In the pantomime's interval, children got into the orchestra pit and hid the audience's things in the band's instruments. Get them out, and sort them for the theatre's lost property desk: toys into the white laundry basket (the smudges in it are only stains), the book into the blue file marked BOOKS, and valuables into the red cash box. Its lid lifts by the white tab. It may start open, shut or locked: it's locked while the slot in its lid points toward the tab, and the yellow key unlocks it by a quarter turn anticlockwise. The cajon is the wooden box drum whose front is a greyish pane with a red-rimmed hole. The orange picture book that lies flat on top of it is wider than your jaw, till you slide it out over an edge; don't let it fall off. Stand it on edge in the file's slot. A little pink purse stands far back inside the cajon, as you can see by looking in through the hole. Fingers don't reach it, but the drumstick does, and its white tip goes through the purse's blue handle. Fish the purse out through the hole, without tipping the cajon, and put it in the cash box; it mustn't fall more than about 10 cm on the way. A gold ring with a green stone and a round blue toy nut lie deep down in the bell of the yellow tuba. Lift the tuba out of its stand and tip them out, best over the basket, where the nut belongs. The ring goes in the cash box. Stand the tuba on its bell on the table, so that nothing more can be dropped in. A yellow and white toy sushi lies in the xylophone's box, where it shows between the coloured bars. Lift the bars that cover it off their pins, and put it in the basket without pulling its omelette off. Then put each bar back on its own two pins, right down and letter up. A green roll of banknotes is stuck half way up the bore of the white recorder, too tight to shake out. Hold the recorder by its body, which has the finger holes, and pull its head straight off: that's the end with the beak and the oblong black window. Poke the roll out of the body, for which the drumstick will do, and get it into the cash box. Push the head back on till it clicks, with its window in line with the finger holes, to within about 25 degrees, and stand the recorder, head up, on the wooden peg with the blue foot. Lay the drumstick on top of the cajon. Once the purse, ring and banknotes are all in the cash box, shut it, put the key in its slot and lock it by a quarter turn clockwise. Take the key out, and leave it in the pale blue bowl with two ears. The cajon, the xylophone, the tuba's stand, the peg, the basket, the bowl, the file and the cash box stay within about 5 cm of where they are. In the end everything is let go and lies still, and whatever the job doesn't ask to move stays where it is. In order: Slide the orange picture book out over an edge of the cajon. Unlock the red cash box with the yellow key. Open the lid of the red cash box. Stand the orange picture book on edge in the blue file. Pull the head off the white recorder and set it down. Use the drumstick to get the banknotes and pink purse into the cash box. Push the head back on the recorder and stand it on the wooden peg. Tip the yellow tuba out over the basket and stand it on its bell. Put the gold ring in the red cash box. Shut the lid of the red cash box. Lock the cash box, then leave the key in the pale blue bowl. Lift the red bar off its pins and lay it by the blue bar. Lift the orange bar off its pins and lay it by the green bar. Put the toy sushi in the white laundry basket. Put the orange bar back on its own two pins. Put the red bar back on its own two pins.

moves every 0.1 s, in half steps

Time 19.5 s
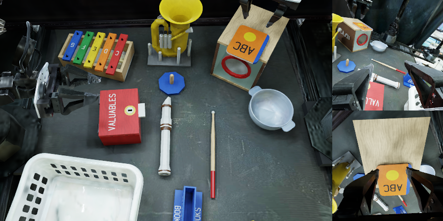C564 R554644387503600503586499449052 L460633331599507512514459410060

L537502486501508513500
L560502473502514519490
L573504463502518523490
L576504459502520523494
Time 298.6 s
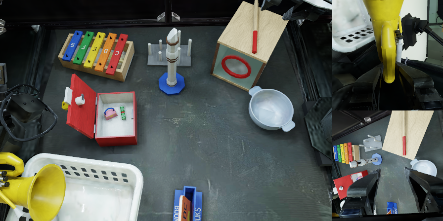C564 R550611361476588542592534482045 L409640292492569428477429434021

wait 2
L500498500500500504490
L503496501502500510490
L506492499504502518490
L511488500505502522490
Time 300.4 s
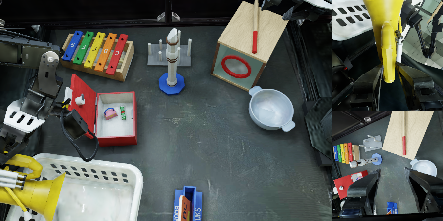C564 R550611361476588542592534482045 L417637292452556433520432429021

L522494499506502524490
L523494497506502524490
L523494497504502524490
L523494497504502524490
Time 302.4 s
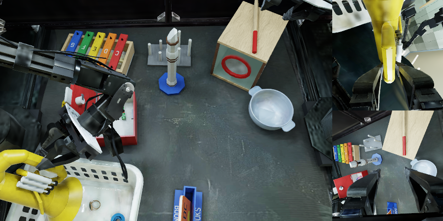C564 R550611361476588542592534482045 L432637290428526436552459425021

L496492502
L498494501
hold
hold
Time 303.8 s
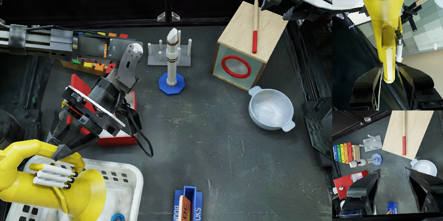C564 R550611361476588542592534482045 L449617287444523420568458440021

L585486495494472507490
L585492495495470509490
L590496495495470509490
L585500495495472509490
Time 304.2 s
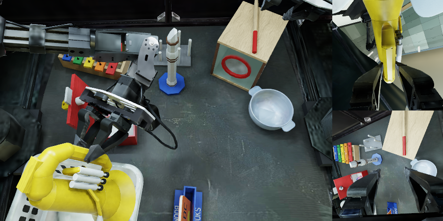C564 R550611361476588542592534482045 L460616285454519413578461451021

L588502496495472509490
L592502496495472509490
L587502498495472509490
L589502498495472509490
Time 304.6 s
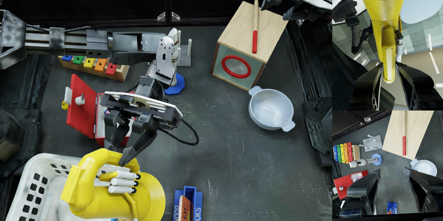C564 R550611361476588542592534482045 L475616283467515407587466464021

L592502500495470509490
L588502500495472509490
L589504502495472509490
L592504500493470510490
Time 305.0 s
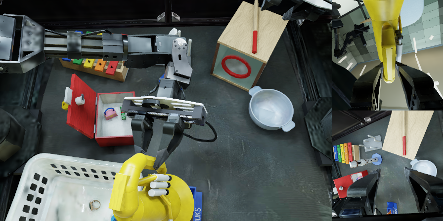C564 R550611361476588542592534482045 L489617282481512403593471478021

L588502500495472509490
L588502500495472509490
L590504501495472509490
L583506500495474509490
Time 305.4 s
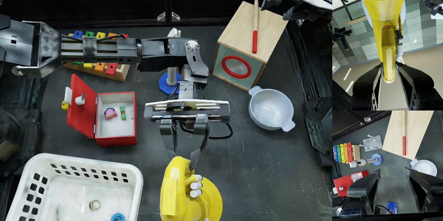C564 R550611361476588542592534482045 L503618281495510401597478493021

L583512500495472509490
L585516499493472510490
L580518497495476509490
L575526497495476509490
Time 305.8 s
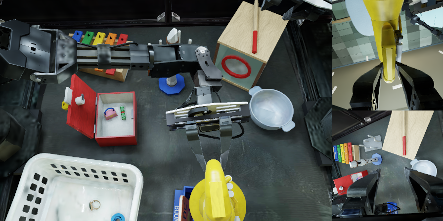C564 R550611361476588542592534482045 L516623281509509401598484507021

L572532499498476510490
L568536500498478510490
L566540501498480510490
L564546500498480510490
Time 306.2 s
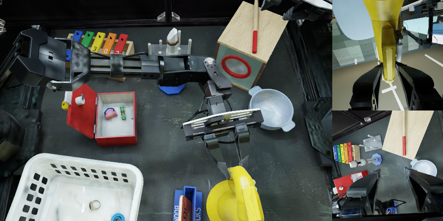C564 R550611361476588542592534482045 L527631280520510402598491519021

L557544501498480510490
L555546502498480510490
L552544503498482510490
L545538502499484507490
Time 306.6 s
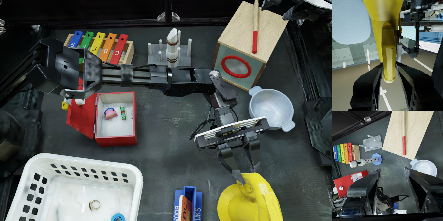C564 R550611361476588542592534482045 L536641280528512405596498528021

L537526503498486505490
L523522503499490503490
L514516502497494499490
L510514502
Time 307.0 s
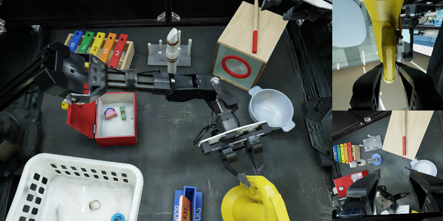C564 R550611361476588542592534482045 L539647280532513406595500532021

L505514502
L505510502
L505510502
L505512502
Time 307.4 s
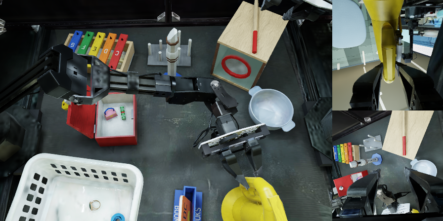C564 R550611361476588542592534482045 L539649280532512406595500532021

L503512503
L503508503
L503502503
L503498503
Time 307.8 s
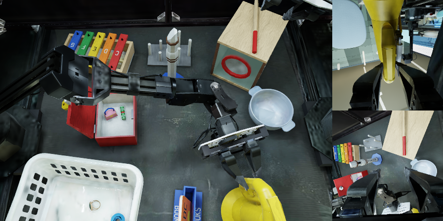C564 R550611361476588542592534482045 L539651280532512406595499532021

L503498503
L503496503
L503496503
L503498503
hold
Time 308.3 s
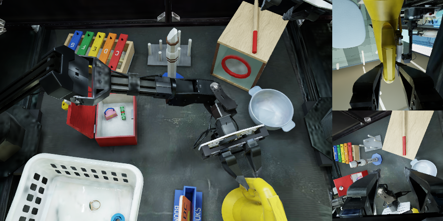C564 R550611361476588542592534482045 L540651281533511406594500533021

hold
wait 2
L498502501
L501506502
L500510500
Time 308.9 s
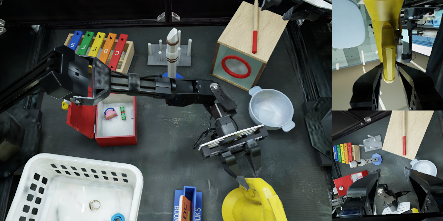C564 R550611361476588542592534482045 L540651281533511406594500533021

L499514498
L501514502
L500516500
L500518500
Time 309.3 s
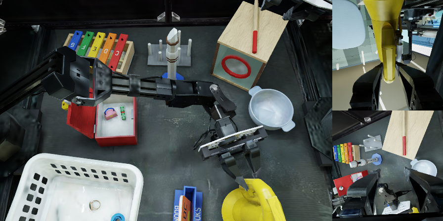C564 R550611361476588542592534482045 L540653281533511406594499533021

L500516500
L499514503
L498516505
L498514510
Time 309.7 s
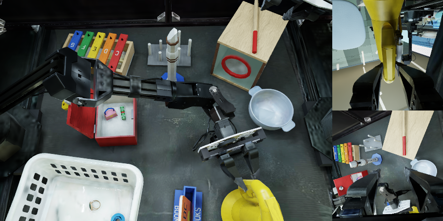C564 R550611361476588542592534482045 L539655281533511406594499533021

L497514512
L496514515
L496516520
L494520520
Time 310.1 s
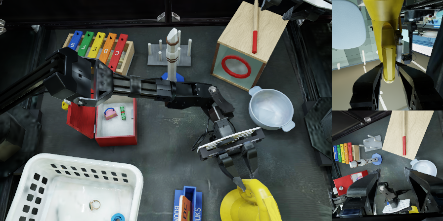C564 R550611361476588542592534482045 L539656281533510406594499533021

L495522522
L495524524
L495526524
L496528526
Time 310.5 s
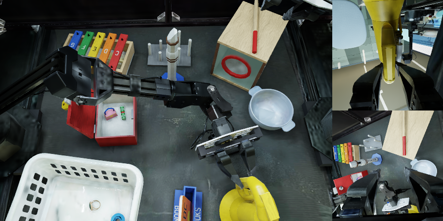C564 R550611361476588542592534482045 L538656282533510406595499533021

L496528526
L496530526
L495530524
L495532524
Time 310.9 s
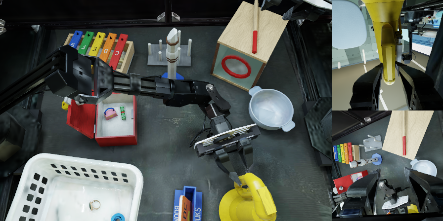C564 R550611361476588542592534482045 L537658284532509406595499532021

L495532524
L497530523
L497530523
L498530521
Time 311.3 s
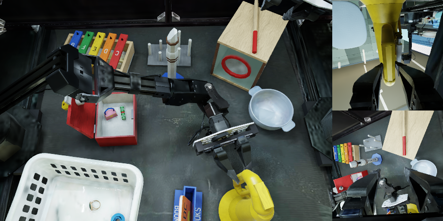C564 R550611361476588542592534482045 L537659286532509406595499532021

L498526516
L498524516
L499522513
L499522512
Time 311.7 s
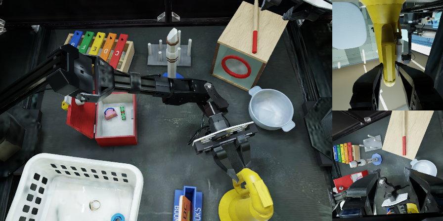C564 R550611361476588542592534482045 L537660287533509406595499533021

L499520512
L498518510
L498512505
L499508498
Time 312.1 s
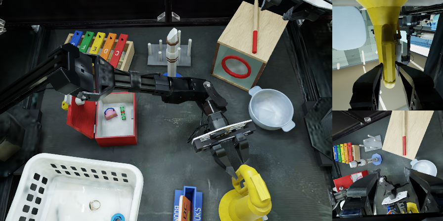C564 R550611361476588542592534482045 L537662288533511406594500533021

L501504497
L500502496
L499500494
L499496494
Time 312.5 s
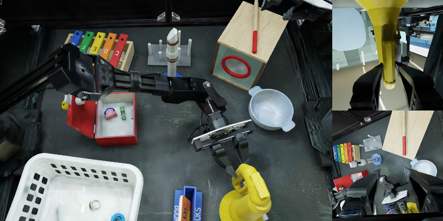C564 R550611361476588542592534482045 L537662289534511406594500534021

L500496496
L499496494
hold
L498496496
L498498496
L498496496
L500496496
L498498496
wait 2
L498496496
hold
L498500496500502500519
L499498498500502500519
L499498498500500500516
L503496507
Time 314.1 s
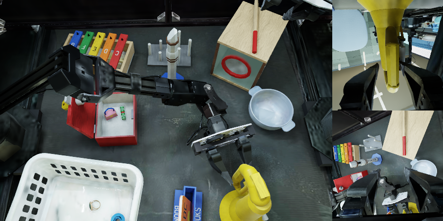C564 R550611361476588542592534482045 L536663287532512406595500532038

L504496514
L506494513
L504494509
L504494509
L502496510
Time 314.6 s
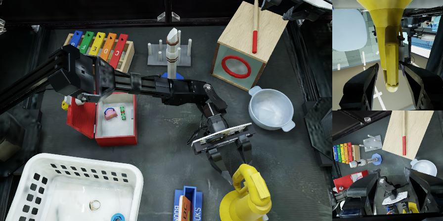C564 R550611361476588542592534482045 L537663287533512406594500533039

L501496508
L502496504
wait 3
L499486507
L496476515500500496500
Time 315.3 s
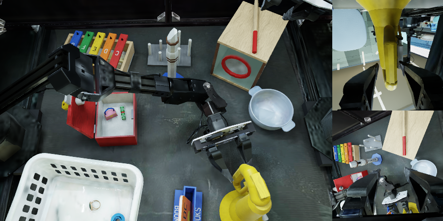C564 R550611361476588542592534482045 L537662288533511406594500533039

L490470533
L485472544
L481482550
L479488551
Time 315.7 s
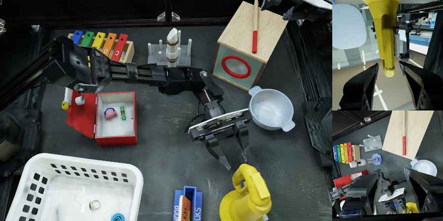C564 R550611361476588542592534482045 L535658295534510406594498534039

L475478537516502502500
L471466519531502501500
L465456511541504499500
L460460505546504499500
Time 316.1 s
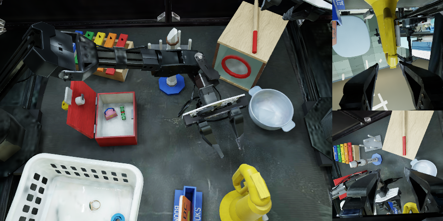C564 R550611361476588542592534482045 L530652300532527409595492531039

L452468500545508498500
L446474496545510498500
L440486487542514496500
L435494477542518496500
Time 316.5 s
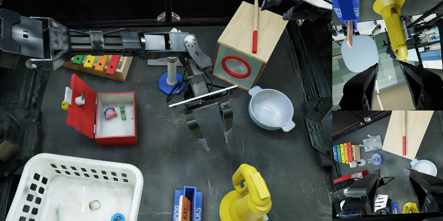C564 R550611361476588542592534482045 L521647301529549418596482523039

L432502469541522495500
L430508466541526493500
L428512466539526494500
L428516466539528494500
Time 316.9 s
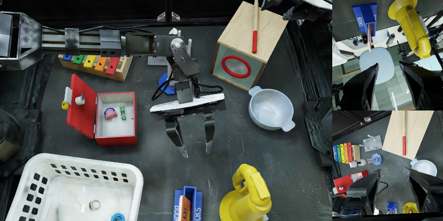C564 R550611361476588542592534482045 L509646296521566427597474505039

L427518469539528494500
L427520469539528494500
L427524469536528493500
L428524471536530493500
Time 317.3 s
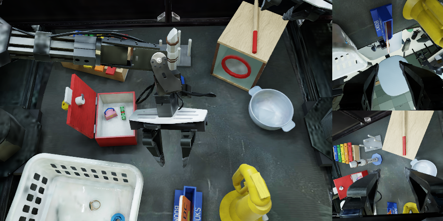C564 R550611361476588542592534482045 L497647291514579440594471483039

L429526473536530493500
L427526473536532493500
L426528476536532493500
L427530478536532493500
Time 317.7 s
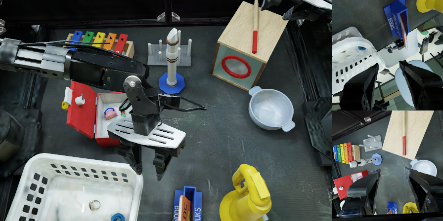C564 R550611361476588542592534482045 L485648286509589455588471462039

L427530480538532492500
L428530482538532492500
L426534482536532493500
L430534485535532491500
